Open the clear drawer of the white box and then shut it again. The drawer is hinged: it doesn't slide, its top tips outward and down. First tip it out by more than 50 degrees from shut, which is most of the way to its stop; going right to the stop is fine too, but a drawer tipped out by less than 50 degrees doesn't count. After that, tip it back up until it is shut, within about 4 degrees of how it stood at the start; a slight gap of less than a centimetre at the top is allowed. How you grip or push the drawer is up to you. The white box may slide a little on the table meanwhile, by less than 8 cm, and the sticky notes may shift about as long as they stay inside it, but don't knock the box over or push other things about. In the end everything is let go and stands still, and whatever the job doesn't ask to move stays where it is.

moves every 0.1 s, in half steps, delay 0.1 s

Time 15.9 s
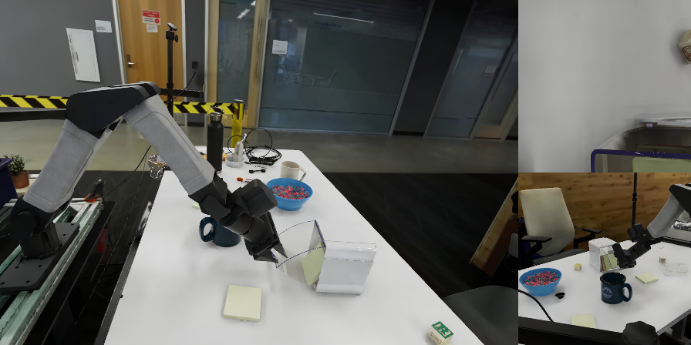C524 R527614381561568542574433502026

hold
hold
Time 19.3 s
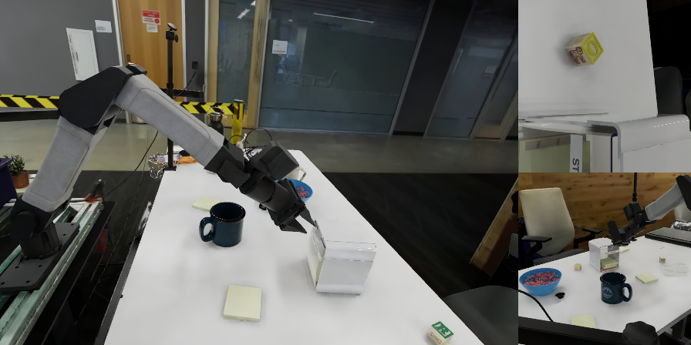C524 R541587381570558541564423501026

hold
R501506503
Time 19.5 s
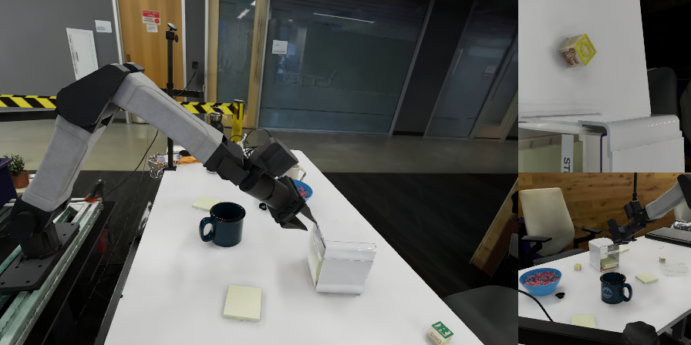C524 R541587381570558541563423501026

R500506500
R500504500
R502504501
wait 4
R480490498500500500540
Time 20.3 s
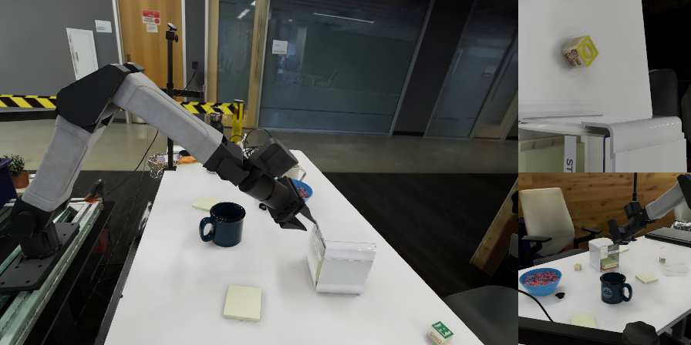C524 R541587381570558542563423501026

R460476498500500500540
R431458495500500500536
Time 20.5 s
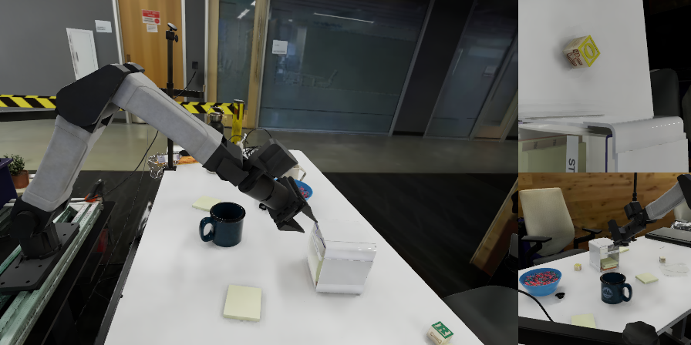C524 R538589381569559542565424501060

R418430494500500496514
R420422495501500494500
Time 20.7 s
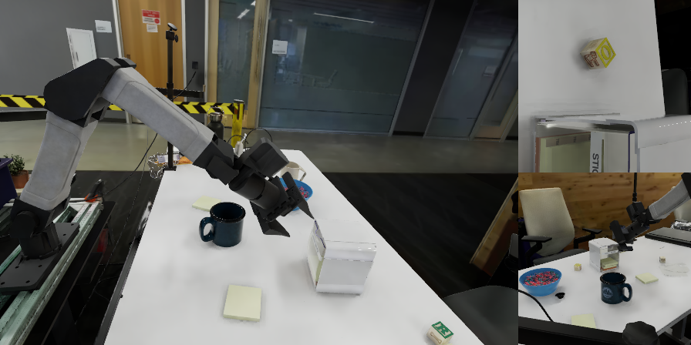C524 R533587381568560542565424501072

R426430497
R453464498
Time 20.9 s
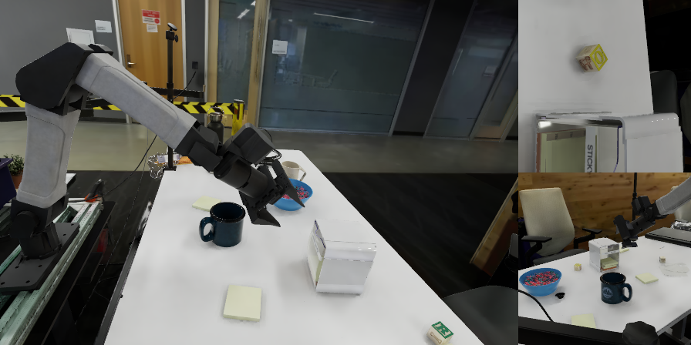C524 R527579380571557542563422501073

R473494498
R487514499498502508500
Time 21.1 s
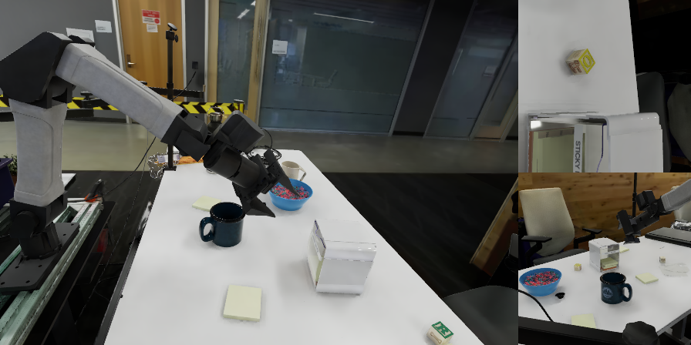C524 R524574380572555542560420501073

R489518499499502509500
R490516497499502506500
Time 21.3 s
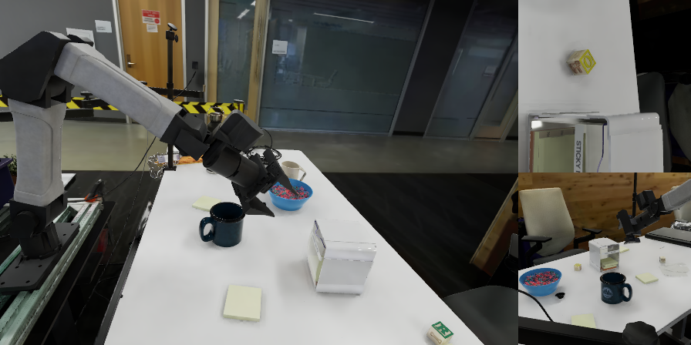C524 R524574380572556542561421501073

R492514493499502506500
R493512496
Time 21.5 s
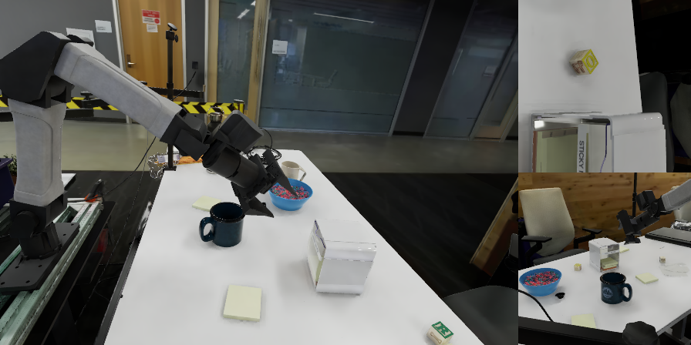C524 R523575380571556542562421501073

R497508498
hold
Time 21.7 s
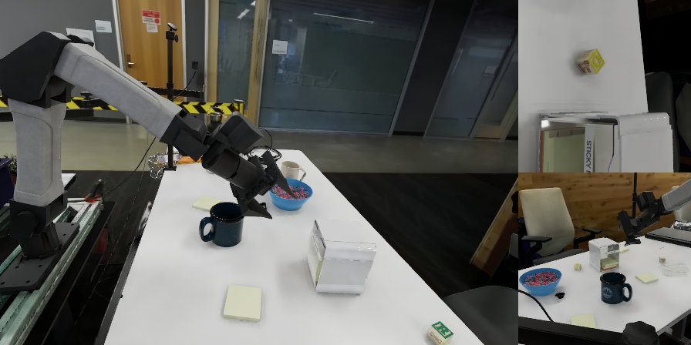C524 R522576380570558542563422501073

hold
hold
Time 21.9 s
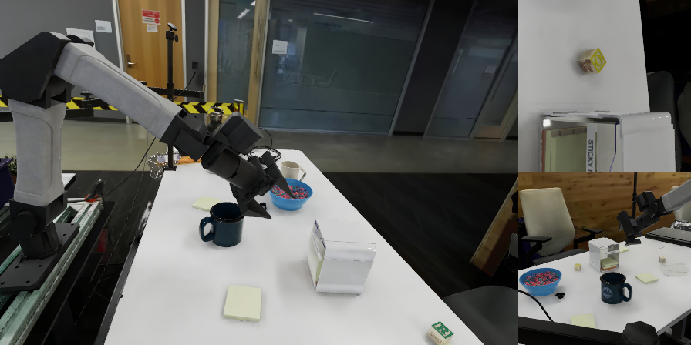C524 R522576380570558542563422501073

hold
hold
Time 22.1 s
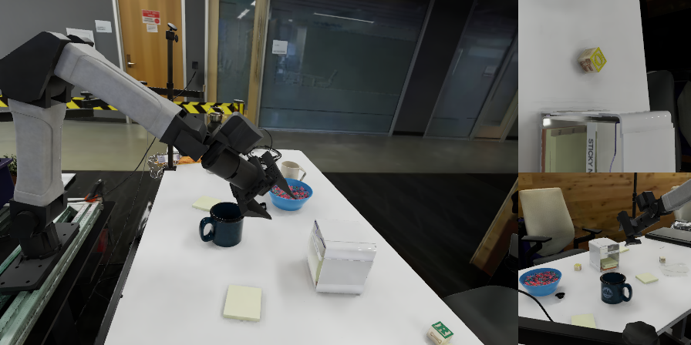C524 R522576380570558542563422501073

hold
hold
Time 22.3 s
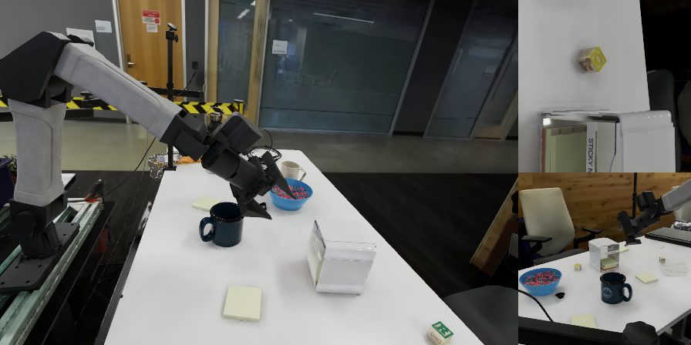C524 R522576380570558541563422501073

hold
hold
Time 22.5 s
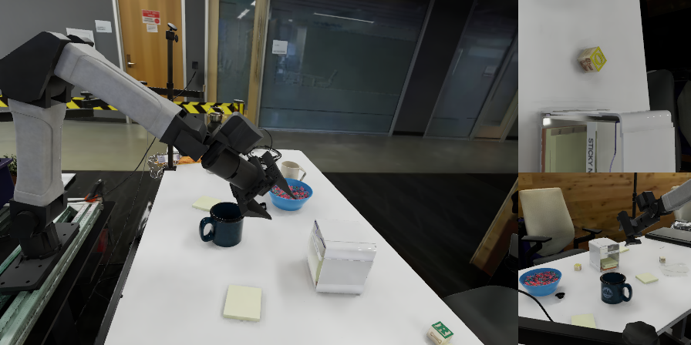C524 R522576380570558541563422501073

hold
hold
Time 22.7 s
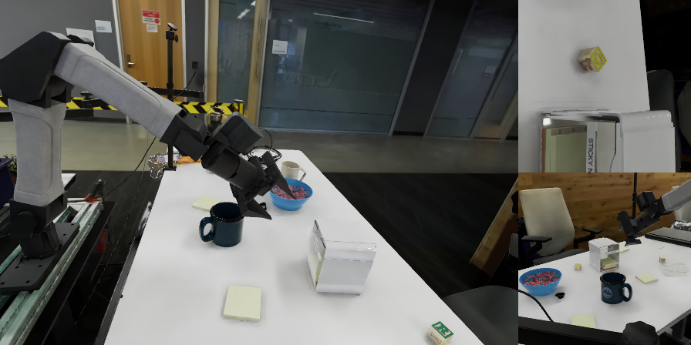C524 R522576380570558541563422501073

hold
hold
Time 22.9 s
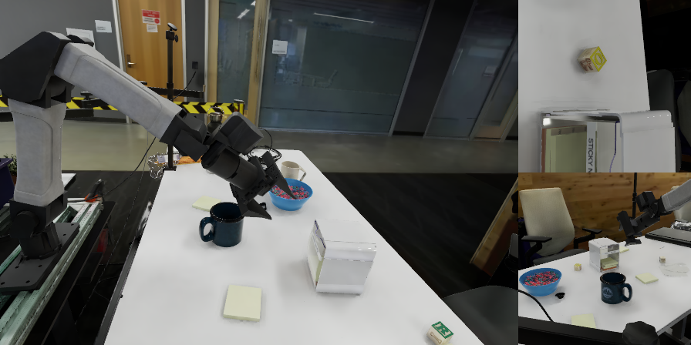C524 R522576380570558541563422501073

done
